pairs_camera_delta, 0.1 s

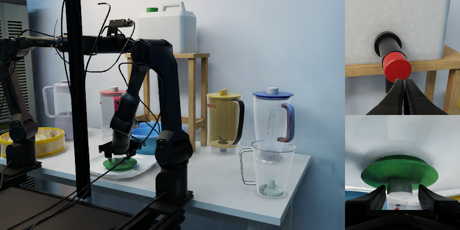R -192 149 1255, -18 56 81, -97 5 -24, 55. L -131 -262 1319, 65 -15 74, 76 12 -64, 0. Camera 421, -1 -98 -18

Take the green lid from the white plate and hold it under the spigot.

R: position x=+1 y=+1 z=-1 rotation rx=-0.1 ry=+0.0 rz=+0.0 grip=-1 | L: position x=+0 y=+0 z=+0
